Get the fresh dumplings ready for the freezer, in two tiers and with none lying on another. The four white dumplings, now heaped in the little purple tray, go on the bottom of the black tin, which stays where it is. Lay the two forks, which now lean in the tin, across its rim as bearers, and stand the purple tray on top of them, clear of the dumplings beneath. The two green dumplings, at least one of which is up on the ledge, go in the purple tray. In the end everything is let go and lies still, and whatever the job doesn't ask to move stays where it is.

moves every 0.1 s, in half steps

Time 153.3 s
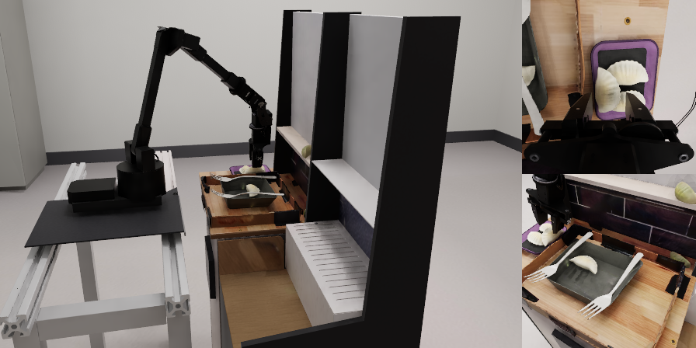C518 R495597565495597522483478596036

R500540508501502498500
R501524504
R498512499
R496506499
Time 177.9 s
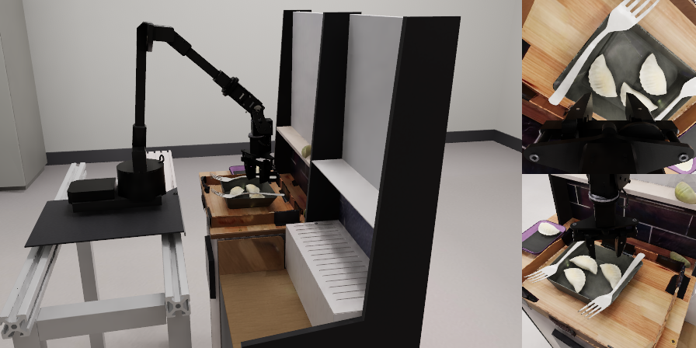C518 R497594526502600503429499571036

R499490533504536499500
R501492535505536497500
R501494535507536498500
R499498535506536500500
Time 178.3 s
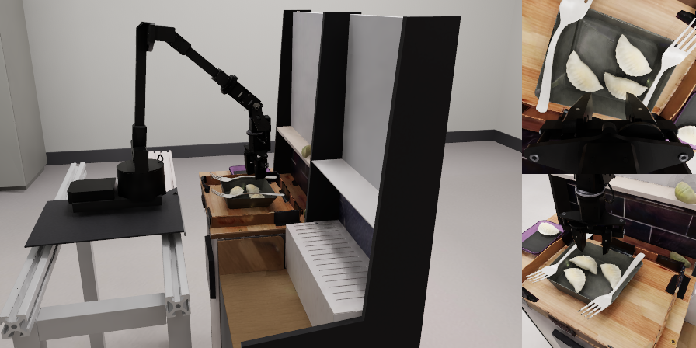C518 R496594532502600506453496588036

R501498535507536498500
R499498535506536500500
R499498535506536500500
R501496535505536497500
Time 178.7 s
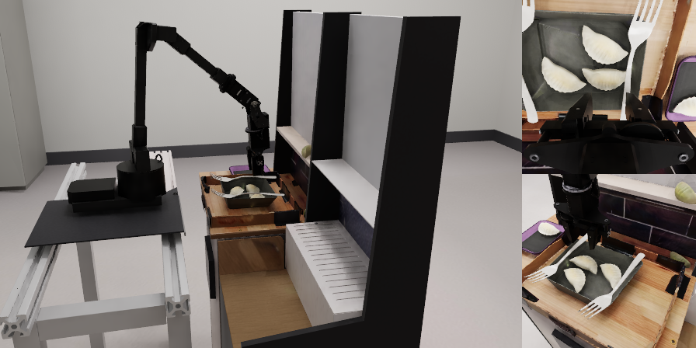C518 R496593539506599509480493598036

R499496533505534497500
R502498532503534497500
R502498532504536499500
R499498533504534499500
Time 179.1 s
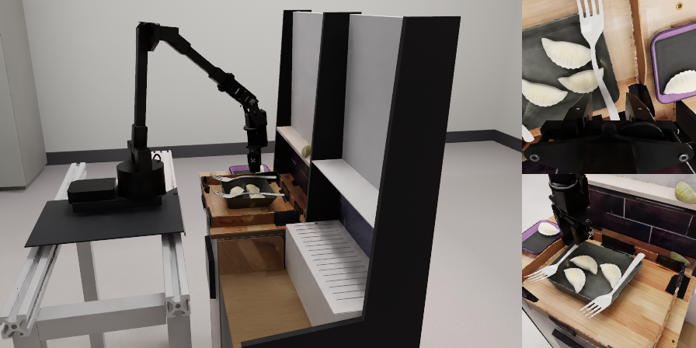C518 R495593545509599511509489599036

R499498533504534499500
R499498533505534497500
R501498534505534497500
R499498535504534499500
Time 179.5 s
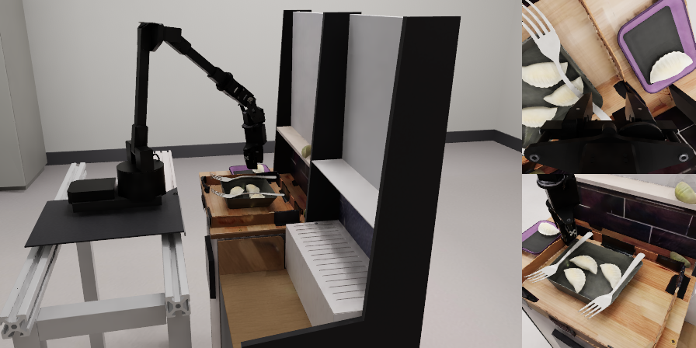C518 R495593551513599511537485592036

R501498535505534497500
R499498533505534497500
R499498533504534499500
R499498535505534497500
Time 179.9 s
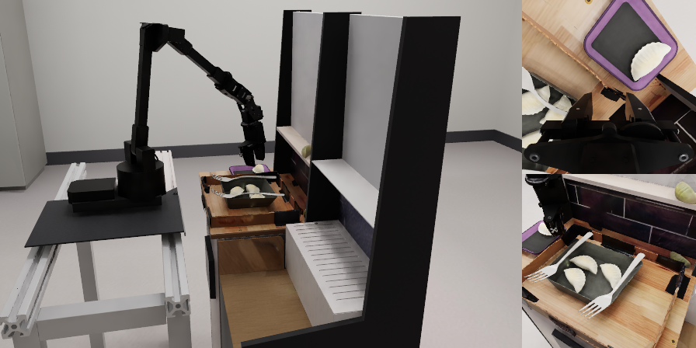C518 R495593558517598510561482577036

R499500535504536499500
R497498532504534499500
R498498531502534499500
R495502532502534501500
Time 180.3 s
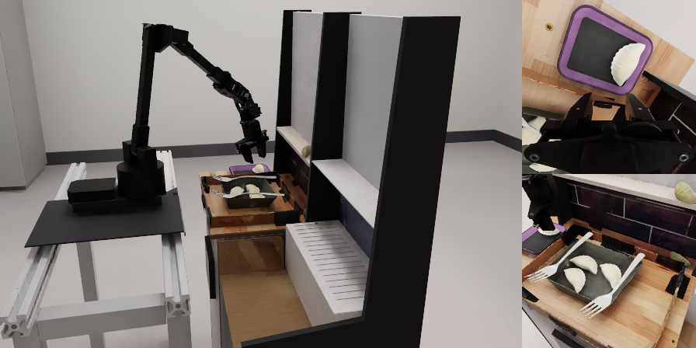C518 R496593563520597509578478558036

R495504532502534501500
R496504530502536499500
R497502518500518500500
R496504515500514500500
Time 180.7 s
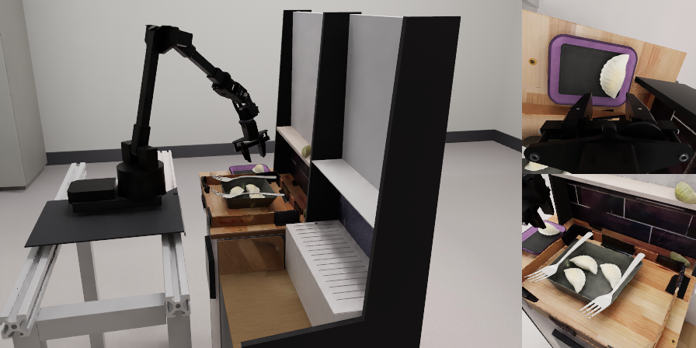C518 R496594569523597508590476536036

R498504516502522501500
R498506516500520500500
R497502510498510499500
R497504510498510499500
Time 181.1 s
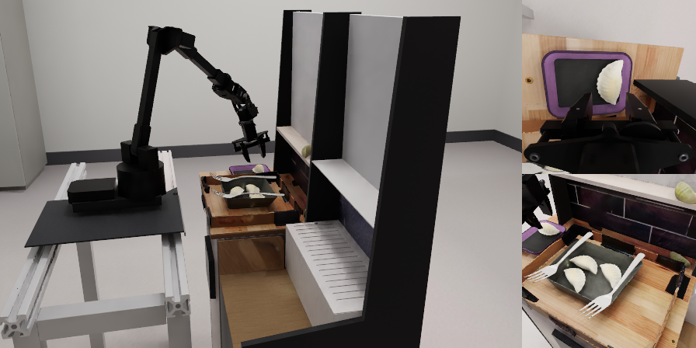C518 R496595572524597506594475524036

R499504512500516500500
R498506514500518500500
R499504512499516498500
R498502506498508499500
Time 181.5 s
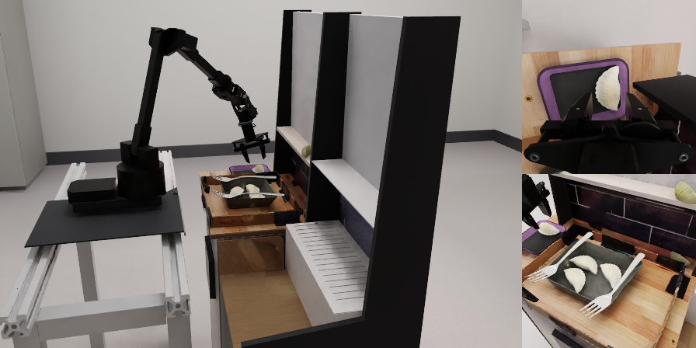C518 R496596574525597504596475512036

hold
hold
hold
R504516499498502499500
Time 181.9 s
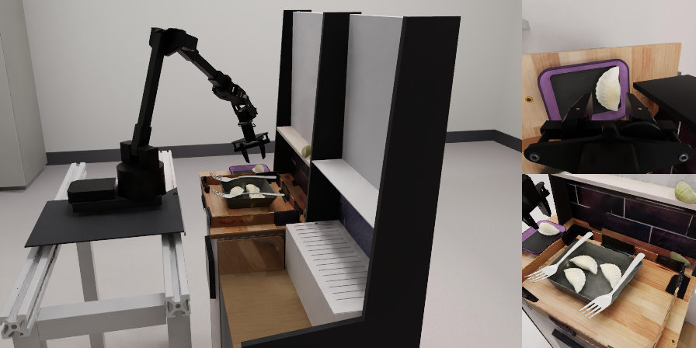C518 R496597574525597504596475512036

R511534497498504499500
R513540497
R514534502502500499500
R510518503
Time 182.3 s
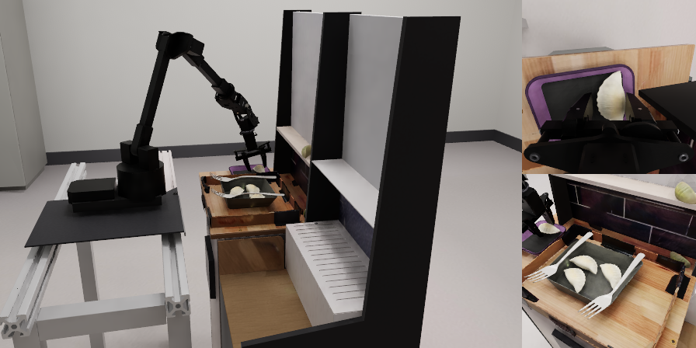C518 R497603574524597503596476512036

R503508497
hold
hold
hold
hold
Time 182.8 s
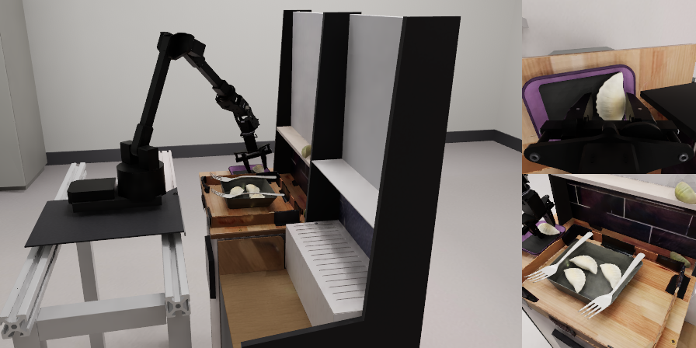C518 R497604574524597503596476512036

R502500499501500498473
R502500499501500498473
R502500499500502500478
R500500500500500500479
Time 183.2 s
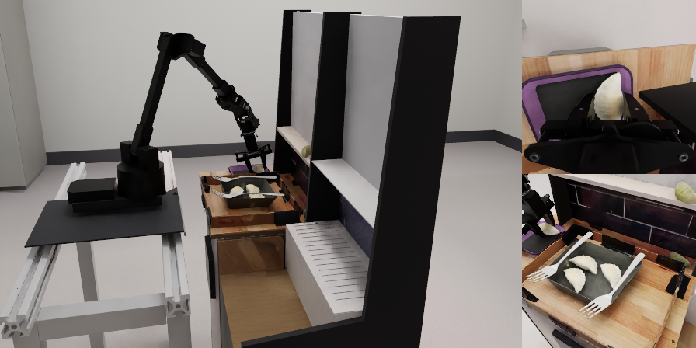C518 R497604574525597503596475512031

R500500500500500500479
R495484505
R488470507502498501490
R488454505
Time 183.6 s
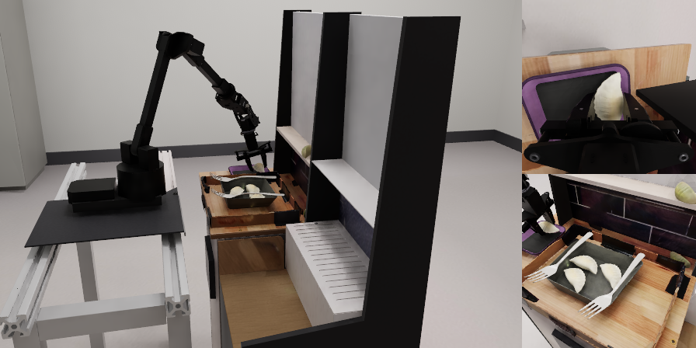C518 R497601574526597503596474511031

R495436505
R495446505
R495460505
R493478502
